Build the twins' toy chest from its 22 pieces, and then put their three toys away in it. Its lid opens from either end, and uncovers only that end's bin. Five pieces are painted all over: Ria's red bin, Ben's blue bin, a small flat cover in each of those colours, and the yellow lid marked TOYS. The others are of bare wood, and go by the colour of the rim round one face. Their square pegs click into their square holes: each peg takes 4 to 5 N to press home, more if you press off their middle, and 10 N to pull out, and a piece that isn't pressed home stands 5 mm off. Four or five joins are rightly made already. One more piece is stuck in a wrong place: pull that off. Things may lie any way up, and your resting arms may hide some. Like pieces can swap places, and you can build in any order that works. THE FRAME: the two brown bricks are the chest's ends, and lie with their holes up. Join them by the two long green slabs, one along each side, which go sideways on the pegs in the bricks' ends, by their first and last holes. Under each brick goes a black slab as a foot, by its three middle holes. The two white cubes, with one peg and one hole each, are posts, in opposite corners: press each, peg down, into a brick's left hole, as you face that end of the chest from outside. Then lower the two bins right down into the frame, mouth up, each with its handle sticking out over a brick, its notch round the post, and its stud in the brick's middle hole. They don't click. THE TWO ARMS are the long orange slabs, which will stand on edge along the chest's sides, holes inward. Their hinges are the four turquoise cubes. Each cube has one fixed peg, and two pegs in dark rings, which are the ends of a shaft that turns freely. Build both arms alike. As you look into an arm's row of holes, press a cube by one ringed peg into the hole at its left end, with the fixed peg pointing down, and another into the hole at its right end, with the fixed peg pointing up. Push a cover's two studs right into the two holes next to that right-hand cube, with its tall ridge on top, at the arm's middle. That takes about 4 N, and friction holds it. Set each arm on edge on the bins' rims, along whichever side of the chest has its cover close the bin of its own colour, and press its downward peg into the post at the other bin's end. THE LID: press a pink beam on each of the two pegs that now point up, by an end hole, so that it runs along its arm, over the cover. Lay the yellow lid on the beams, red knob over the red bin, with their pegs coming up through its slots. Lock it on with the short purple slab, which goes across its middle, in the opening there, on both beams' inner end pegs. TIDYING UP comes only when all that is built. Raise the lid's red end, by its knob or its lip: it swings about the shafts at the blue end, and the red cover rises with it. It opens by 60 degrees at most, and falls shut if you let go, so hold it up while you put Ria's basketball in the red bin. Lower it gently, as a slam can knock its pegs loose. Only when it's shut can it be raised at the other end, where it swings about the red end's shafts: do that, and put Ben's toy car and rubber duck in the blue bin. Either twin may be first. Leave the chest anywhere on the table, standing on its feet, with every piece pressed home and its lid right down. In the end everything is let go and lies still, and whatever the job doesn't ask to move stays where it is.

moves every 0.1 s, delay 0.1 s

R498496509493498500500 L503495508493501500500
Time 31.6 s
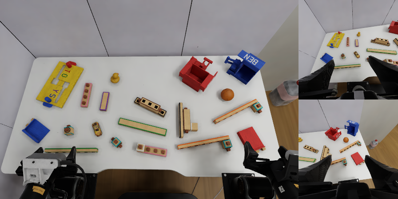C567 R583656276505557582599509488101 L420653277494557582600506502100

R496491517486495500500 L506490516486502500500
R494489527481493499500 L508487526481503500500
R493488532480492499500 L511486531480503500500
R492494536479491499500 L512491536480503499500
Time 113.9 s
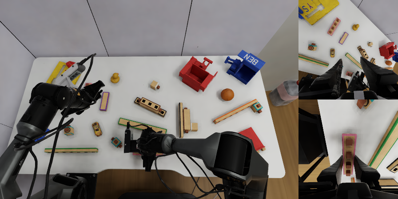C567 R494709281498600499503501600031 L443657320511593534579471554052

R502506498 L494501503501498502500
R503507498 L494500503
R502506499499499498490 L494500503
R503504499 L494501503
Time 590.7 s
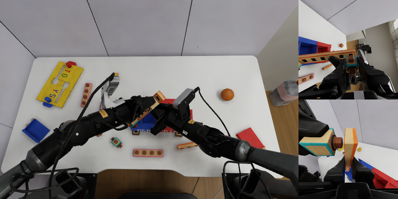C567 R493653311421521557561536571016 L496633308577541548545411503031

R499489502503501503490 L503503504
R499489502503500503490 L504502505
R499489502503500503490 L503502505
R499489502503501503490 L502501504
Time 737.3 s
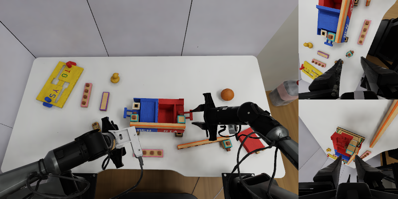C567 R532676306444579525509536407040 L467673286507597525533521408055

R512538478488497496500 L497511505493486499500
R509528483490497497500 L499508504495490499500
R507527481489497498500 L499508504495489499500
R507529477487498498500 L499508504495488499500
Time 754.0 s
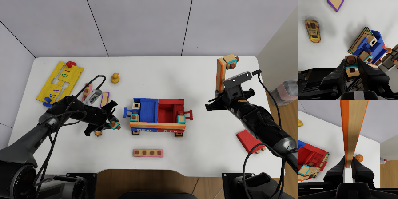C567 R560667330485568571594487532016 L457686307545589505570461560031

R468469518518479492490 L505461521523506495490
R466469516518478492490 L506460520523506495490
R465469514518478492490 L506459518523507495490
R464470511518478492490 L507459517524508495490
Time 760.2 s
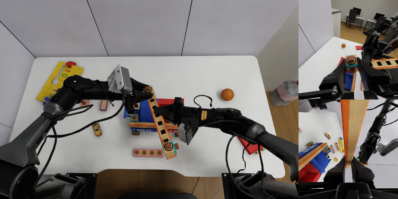C567 R498650307405523520481404523016 L497641319590540515527475407031

R500497500 L499500500
R500497500 L500502500
R500497501 L500503500
R500497501 L500504500
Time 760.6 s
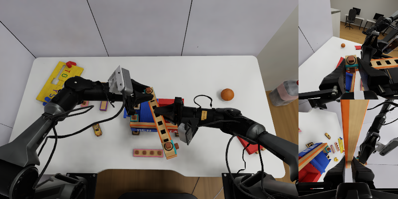C567 R498650307405523520481404523016 L497641318591540514526475407031

R500497500 L499502501
R500497500 L499501502
R500497500 L499500503
R500497500 L499499503
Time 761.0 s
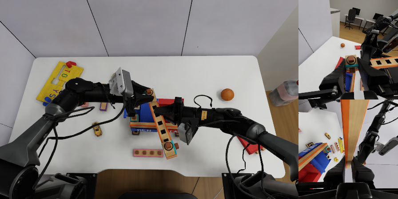C567 R498650307405523520482404523016 L497642318591540514526475407031

R500497500 L499499503
R500498500 L499499503
R500498500 L499499503
R500498500 L498499503
R500498500 L498499502
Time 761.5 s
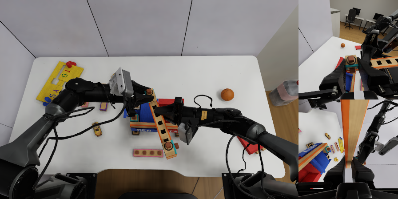C567 R498650307405523520482405523016 L497642318591540515526475407031

R500498500 L499499502
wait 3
L498497501
L497495502
L496493502
L497492503
L497493502
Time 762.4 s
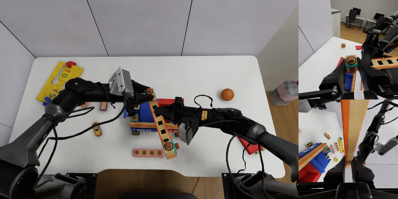C567 R498649307405523520482404523016 L497642319590540516527476407031

L498494501
L497495501
L496496502
L499497501
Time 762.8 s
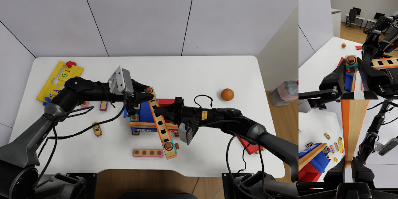C567 R498649307405523520482404523016 L497641319590540516527477407031

L502497498
L502499498
L501501499
hold
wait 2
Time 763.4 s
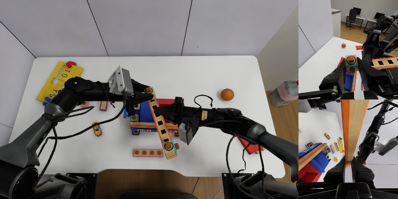C567 R498649307405523520482404523016 L497642319590540516527477407031

hold
L500500498
L501499498
L501499498
L501498499
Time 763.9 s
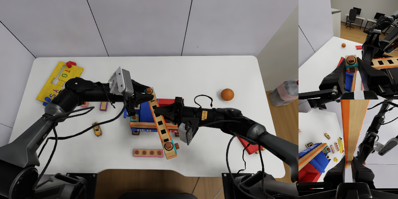C567 R498649307405523520482404523016 L497642319590540516527477407031

L500498499
L500498499
hold
L500499499
hold
L500500499
hold
L500500500
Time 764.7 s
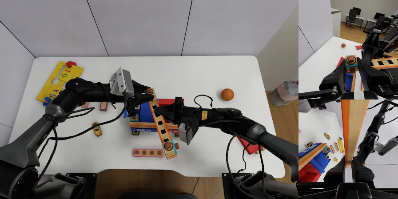C567 R498649307405523520482404523016 L497642318590540516527476407031

L500501500
L500501499
L500502499
L500502499
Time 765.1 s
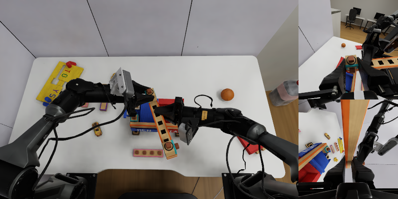C567 R498649307405523520482404523016 L497643318590540516527476407031

hold
hold
hold
hold
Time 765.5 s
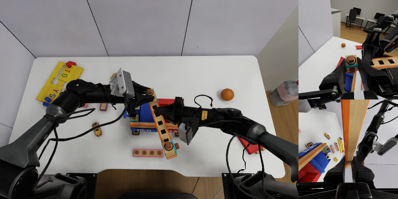C567 R498649307405523520482404523016 L497643318590540516527477407031

R499495500501499501490 L500505499
R498490500502499503490 L499509498499500501490
R498485500503499505490 L499513498499501502490
R497480499504498506490 L499516497498501503490
R496475499505498507490 L499519496497501504490
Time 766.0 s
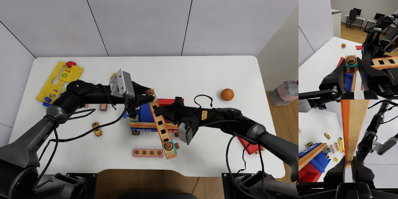C567 R498649307405523520482404523016 L498643318590539517527477407031

R496471499506498508490 L499522495496501505490
R495466499507497510490 L499525495496502505490
R495463498508497511490 L498527494496502506490
R494458498509496512490 L498530493495502506490
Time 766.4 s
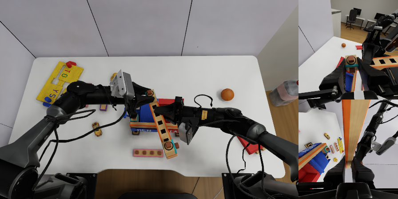C567 R498649307405522520482404523016 L498644318590539517527477407031

R493453497510496514490 L498533493494503507490
R493448497511496515490 L498536492493503508490
R493443497512495516490 L498538490492504508490
R493439496512495517490 L499539490492504508490
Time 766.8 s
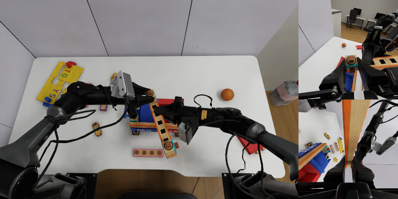C567 R498649308405523520482404523016 L497645318590539517528477407031

R492436496513495518490 L498541489492504509490
R492437495513495518490 L498538489492504509490
R493438495513495518490 L499536489493504508490
R494446495511495515490 L499530490494504507490
R495455495509496512490 L499524491495504506490
R496463496508497510490 L499520492496503504490
R498471497506498508490 L499518493496503504490
R499477497505498506490 L500514494496502503490
R499482497504499505490 L499511495497502503490
R499485497503499504490 L499509495498502502490
R499485497503499504490 L500509495498502502490
R500488498502499503490 L500507496498502502490
R500491498502500502490 L500505496
R500493498501500502490 L500503497498501501490
R501496498501500501490 L500501497499501500490
R502499499500500500490 L500499498
R502500498500501499490 L500498498
R501500498 L500498498
R501500498 L500499498
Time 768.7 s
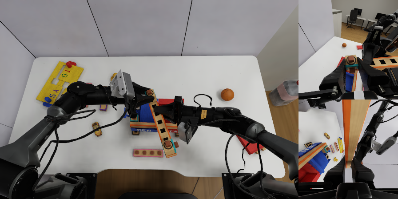C567 R498649308405522520482404523016 L497645319590539518529477407031

R502500499 L500499498
R502500499 L500499498
R502500499 L500499498
R502500499 L500499498
R502500499 L500499498
hold
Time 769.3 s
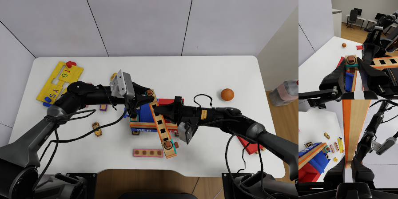C567 R498649308405523520482404523016 L497645318590539517528477407031

hold
hold
hold
hold
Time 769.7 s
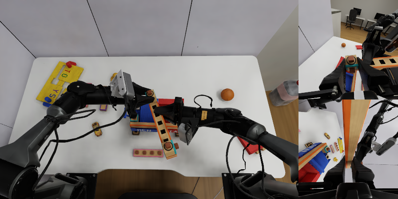C567 R498649307405523520482404522016 L498644318590540517527477407031

L499500501501500500524
L499500501501500500524
L500500500501500500519
hold
hold
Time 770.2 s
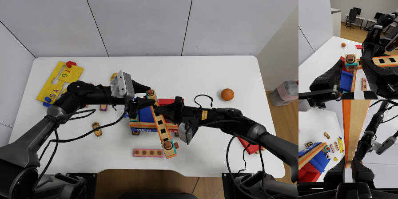C567 R499649308405523521482404523016 L497645318590540516527477407053

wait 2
L486493499
L472487497
L475489496
L485484490505504503500
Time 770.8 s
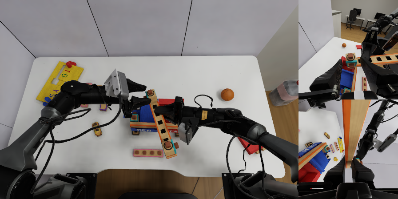C567 R499649308405523521482404523016 L493641318590539518528479406053

L493477487510507505500
R501499501496501503490 L500471484515510508485
R503497502491503505490 L505471482518510509485
R503494503486505508490 L509476480518511510492
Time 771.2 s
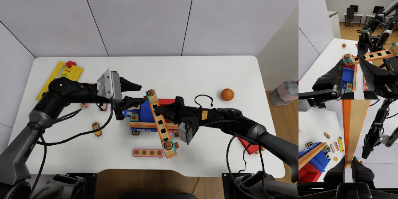C567 R499649308405523522483405525016 L491634314589543516521492403043

R503491503482506511490 L511479480517510510500
R502489501481506512490 L510483481517509511500
R501488500480506512490 L509486481517509511500
R500488499480506511490 L507491482517508512500
